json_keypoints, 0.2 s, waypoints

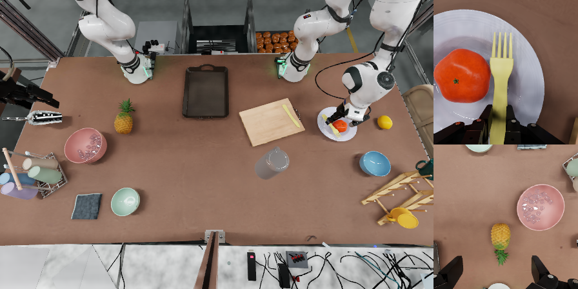R 520 -556 455, -11 0 -99, 4 -100 0, 89. L 383 662 56, -1 2 -100, 45 -89 -2, 21. Camera 824 28 930, -33 -2 -94, 0 100 -2
{"right": {"points": [532.9, -555.3, 573.8, 517.8, -501.3, 454.6, 521.6, -610.1, 454.5]}, "left": {"points": [384.4, 659.9, 176.3, 392.6, 643.5, 56.0, 374.3, 680.2, 56.7]}}

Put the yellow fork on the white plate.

{"right": {"points": [532.9, -555.3, 573.9, 517.8, -501.0, 454.6, 521.7, -610.5, 454.5]}, "left": {"points": [388.7, 658.2, 174.0, 400.9, 632.7, 54.0, 376.4, 683.6, 54.0]}}
